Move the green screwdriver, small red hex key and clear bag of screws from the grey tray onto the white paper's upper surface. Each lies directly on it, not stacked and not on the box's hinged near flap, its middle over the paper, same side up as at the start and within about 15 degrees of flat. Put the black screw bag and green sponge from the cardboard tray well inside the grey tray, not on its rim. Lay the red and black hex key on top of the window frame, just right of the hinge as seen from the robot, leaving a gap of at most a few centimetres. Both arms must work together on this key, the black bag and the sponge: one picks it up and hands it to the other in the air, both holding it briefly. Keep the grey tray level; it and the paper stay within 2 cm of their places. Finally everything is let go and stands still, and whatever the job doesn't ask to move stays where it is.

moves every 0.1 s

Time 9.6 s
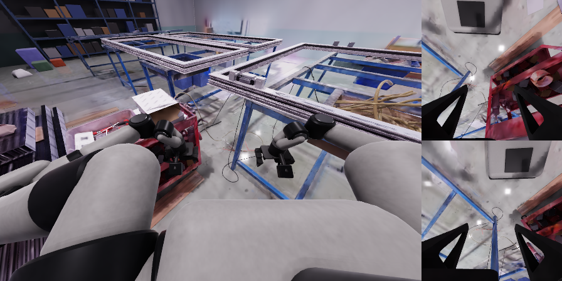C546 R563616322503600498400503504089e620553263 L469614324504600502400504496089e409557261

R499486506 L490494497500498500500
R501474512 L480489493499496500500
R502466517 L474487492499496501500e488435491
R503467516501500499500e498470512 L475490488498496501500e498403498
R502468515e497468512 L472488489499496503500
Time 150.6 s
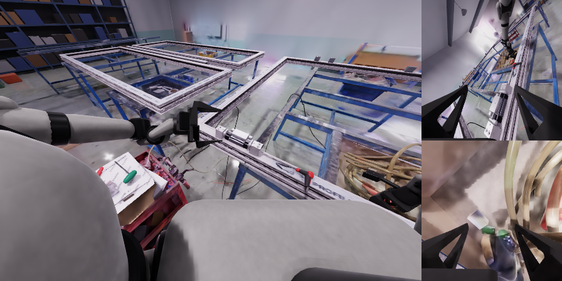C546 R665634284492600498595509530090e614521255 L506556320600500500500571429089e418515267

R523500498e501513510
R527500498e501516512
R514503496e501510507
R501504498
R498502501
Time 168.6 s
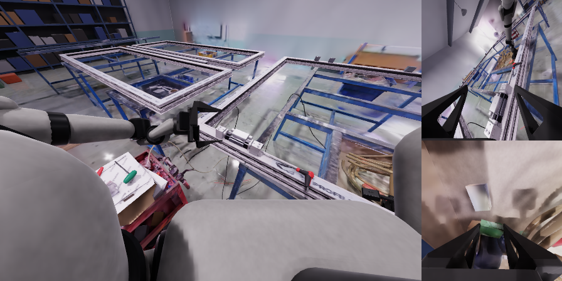C546 R672642275498599483568514572043e620527255 L510560323600500500500571429089e421519270

R496446513504504503490
R497444513504505503490
R495445512504506503490
R493444511504508502490
R490445512503509502490
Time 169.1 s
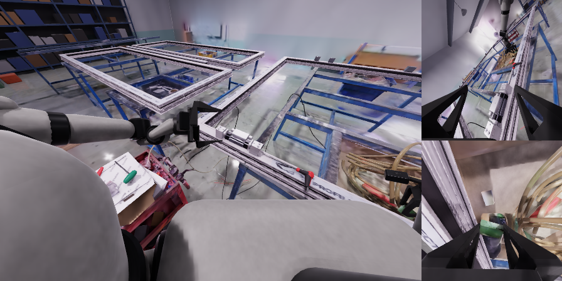C546 R668616280491599488574515565043e616512242 L510560323600500500500571429089e421519271

R489444515504508502490
R494465511503504501490
R500486505
R501499499
hold
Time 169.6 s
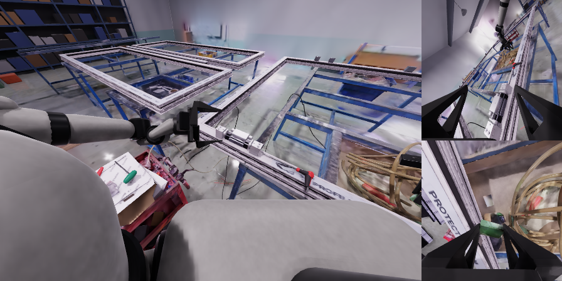C546 R666604284490599493578513562043e614507236 L510560323600500500500571429089e421519271

hold
R489500511502499503490e500500501
R459502539507495510490e501501504
R418500573514490519490e503502509
R381490596519485527490e504504514
R360475592519483531490e504504516
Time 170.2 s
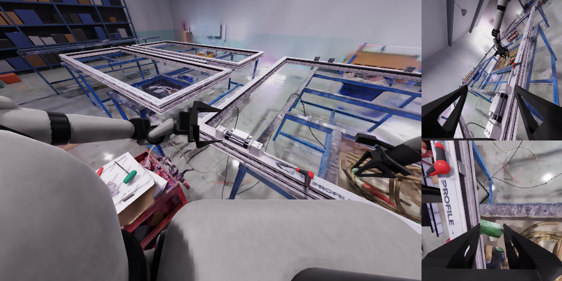C546 R629602311460591506563522575043e615508239 L510560323600500500500571429089e421519270

R354464569515483531490e504504515
R365453548513483529490e503503513
R394455528509486523490e502502510
R436471511505492514490e501501507
R475486504503497505490e501500502
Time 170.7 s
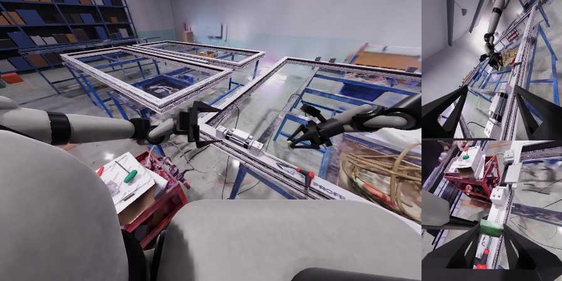C546 R575585328426567504532530590043e616510245 L510560323600500500500571429089e421519271

R497494504
R503498504
hold
hold
hold
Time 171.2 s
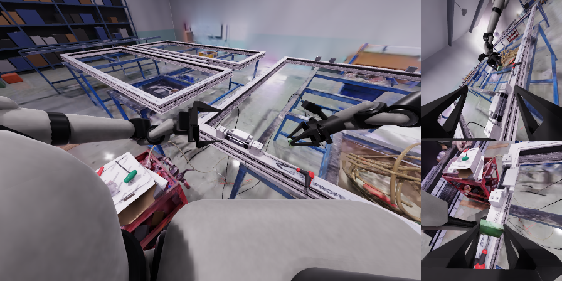C546 R576584329426567506533528590043e616510245 L510560323600500500500571429089e421519271

hold
hold
R486495501500499504490e500501503
R450483504501496514490e501505511
R411467503500492525490e500508522
R387454495498488532490e498510531
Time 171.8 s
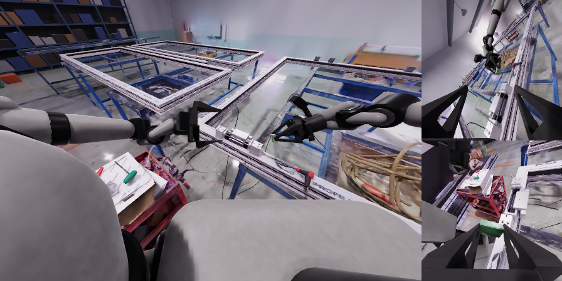C546 R553576329412547501521537591043e616512250 L510560323600500500500571429089e421519270

R391446488497487531490e495507532
R412449484497489525490e494504528
R445467487497493515490e495501518
R478486494499497506490e497500508
R496497499
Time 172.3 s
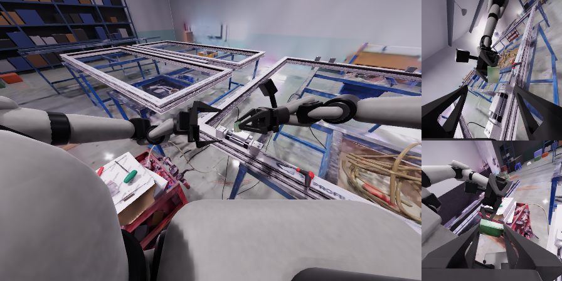C546 R521560323402517487495545589043e614514261 L510560323600500500500571429089e421519271

R500499501
hold
R501498501
hold
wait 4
R485500502e498503511
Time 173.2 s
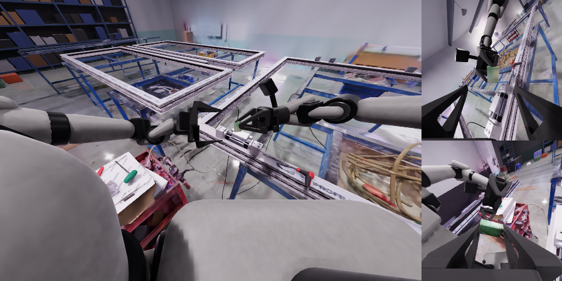C546 R521560324402517488497544590043e614514261 L510560323600500500500571429089e421519270

R456499505499500500490e493509530
R445498502e490511536
R466497496499497501490e493507522
R489498496
hold
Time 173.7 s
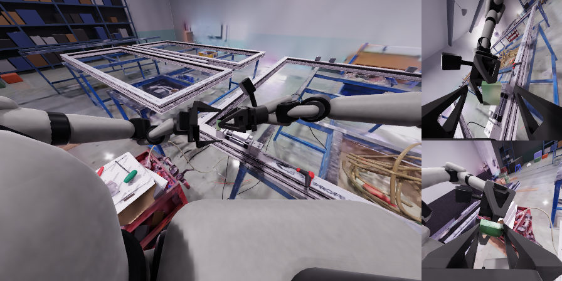C546 R506559325402516487495545589043e611517270 L510560323600500500500571429089e421519270

hold
hold
L500500500500500500460
L500500500500500500460
L500500500500500500460
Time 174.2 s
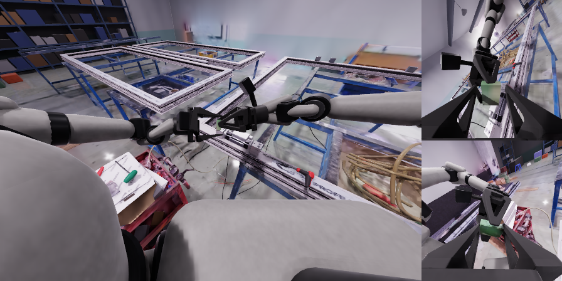C546 R506559325402516487496545589043e611517270 L510560323600500500500571429046e421519270

L500499500500500500460
L500499500500500500462
L500500500500500500478
L500500500500500500479
L500500500500500500479
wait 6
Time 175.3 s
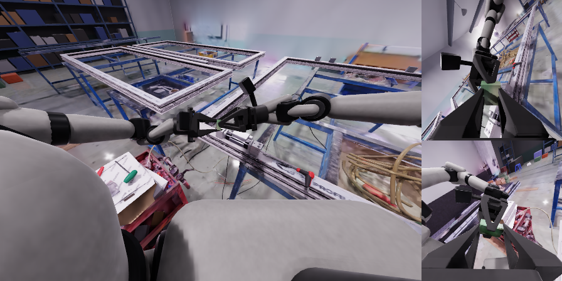C546 R506559325402516487496545589043e611517270 L510560323600500500500571429022e421519270

R500499500500500500526
R500499500500500500526
R500500500500500500520
hold
hold
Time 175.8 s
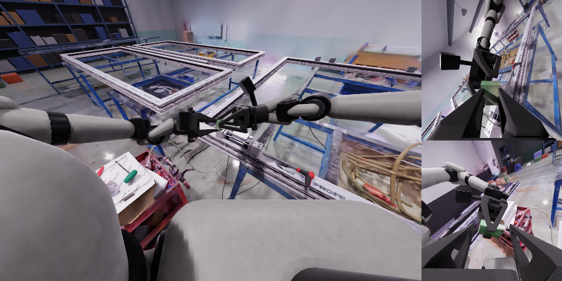C546 R506559325402516487496544589068e612516269 L510560323600500500500571429022e421519271

hold
R515499502e502496492
R543494506e507490477
R554492509e508489471
R534496508e504493482
R509498502
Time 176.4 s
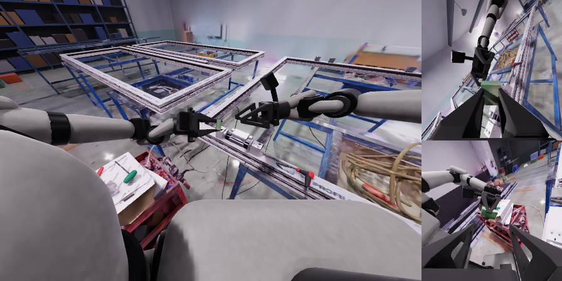C546 R522557328402516490498545589068e614514262 L510560323600500500500571429022e421519271

R499500498
R498500498
R499500498
hold
hold
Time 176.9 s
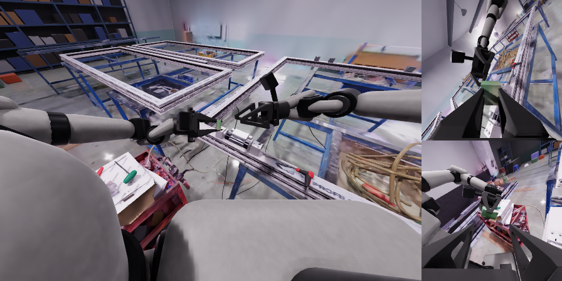C546 R522557328402516489497545589068e614514262 L510560323600500500500571429022e421519270

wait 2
L493505505501498502490e499499497
L470521517503491509490e496499490
L434543532505482518490e492497480
L394558540505473526490e489495471
L361565532504469532490e489493465
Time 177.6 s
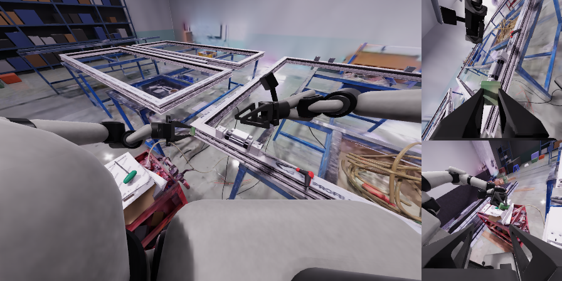C546 R522557328402516489497545589068e614514262 L479579335593528526496575434022e418518263

L334561511503467537490e491491461
L393534500501480523490e495494475
L387525482499481524490e498492475
L360523462498479531490e500490472
L384517466498480524490e500491477
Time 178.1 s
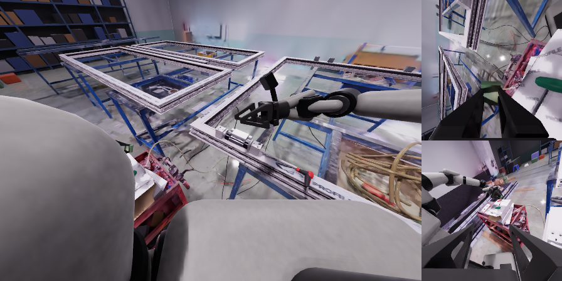C546 R522557328402516488497545589068e614514262 L410597329548567557485570431022e416514248

L392505449495481523490e503489476
L401498441494486524490e504490480
L391490433494483526490e505489479
L428488448496488516490e504492485
L478495481499496505490e502497495
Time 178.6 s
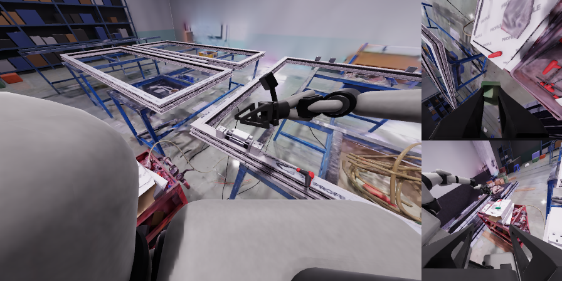C546 R521557328402516488497545589068e614514262 L366594303507581558480558421022e418509239

L502502500
L505503502
hold
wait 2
L499514495495501502490e498503505
L496547479485504506490e495511515
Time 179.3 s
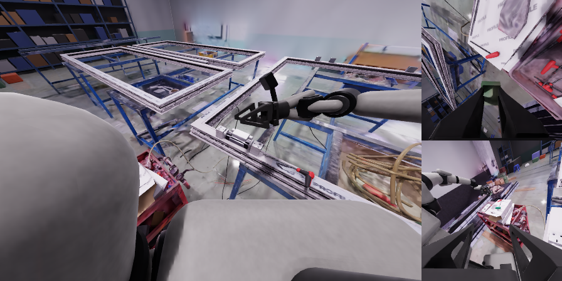C546 R522557328402516488497545589068e614514262 L366599302506584554478554419022e417511240

L496584457473510511490e491522525
L499605438466515514490e489532531
L501600430467518514490e490536528
L503578438474517510490e492533521
L504549458483512506490e495523512
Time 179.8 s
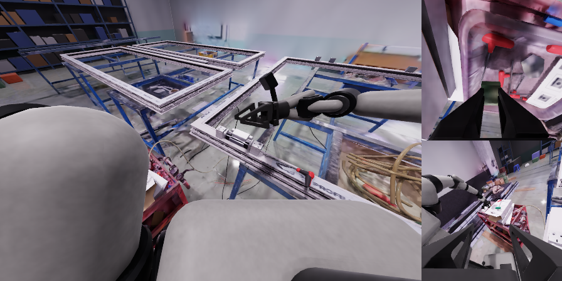C546 R522557328402516488497545589068e614514262 L366642273494599508449504414022e413524252

L502520479492505502490e498510504
L499503499
L497498502
L498498500
L499498500
L498498500
L498499499
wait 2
L500516500e499513508
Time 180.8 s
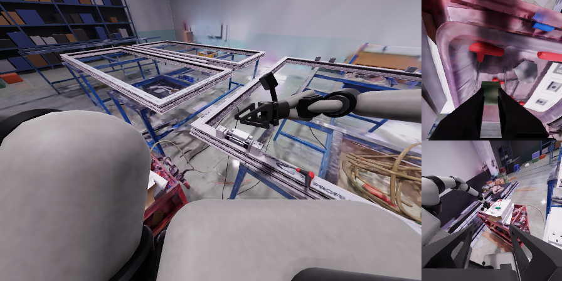C546 R522557328402516488497545589068e614514262 L366646271493600505446500416022e413528254

L502548497e499541521
L509561495e501552524
L517542496499501497490e501533513
L511515498
L497499498
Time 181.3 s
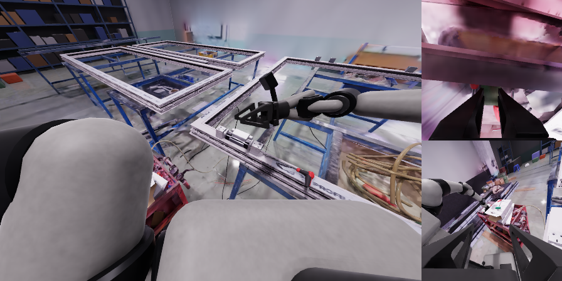C546 R522557328402516488497545589068e614514262 L369662269494600504446500416022e413542260

L494497499
L497499501
hold
hold
hold
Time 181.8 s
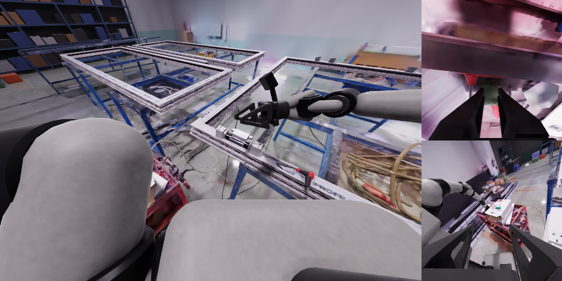C546 R522557328402516488497545589068e614514262 L368662269493600504446499416022e413540259

hold
L500500500500500500525
L500500500500500500525
L501476500500500500520
L500452500
L495437498
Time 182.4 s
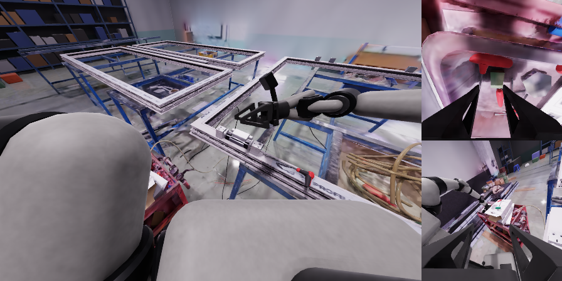C546 R522557328402516488497545589068e614514262 L369651271494600506446502416045e413532256

L492437495
L496462495
L500488497
L505503496
L505504496
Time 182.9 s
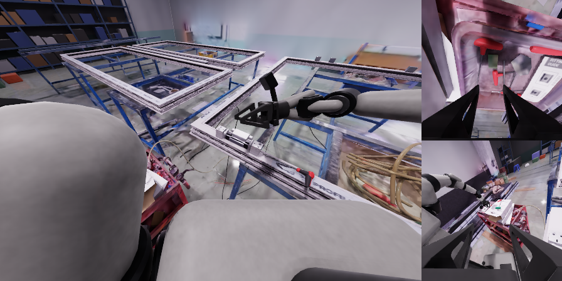C546 R522557328402516488497545589068e614514262 L366636271492599507447501415045e414520249

L504503495
L503503495
L502502497
L502502497
L501501497
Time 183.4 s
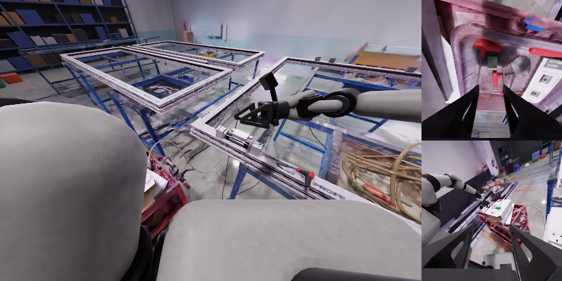C546 R522557328402516488497545589068e614514262 L367637270492600506446500416045e414520249

hold
hold
hold
hold
hold
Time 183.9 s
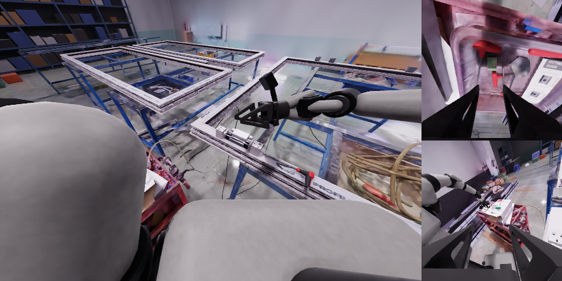C546 R522557328402516488497545589068e614514262 L367637270492600505446500416045e414520249

hold
hold
hold
hold
hold
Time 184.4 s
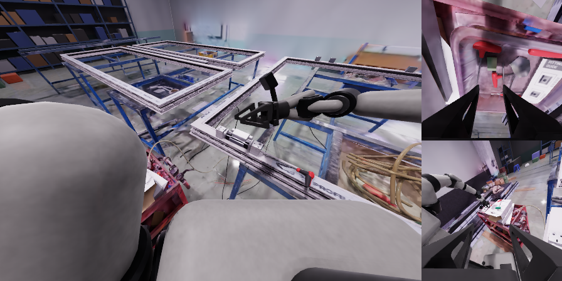C546 R522557328402516488497545589068e614514262 L367637270492600505446500416045e414520249

hold
hold
hold
hold
hold
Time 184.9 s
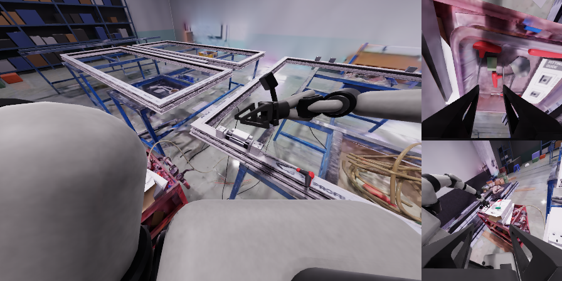C546 R522557328402516488497545589068e614514262 L367637270492600505446500416045e414520249

done
